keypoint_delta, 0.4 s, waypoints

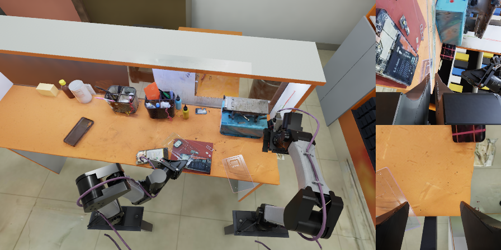R 369 823 354, 5 91 40, 99 0 -13, 65. L -21 871 315, 51 26 82, 17 -96 20, 5. Camera 955, -1 86 51, 100 1 0

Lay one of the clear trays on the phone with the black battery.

R500500500505500499496500500 L618532442421461535428454542
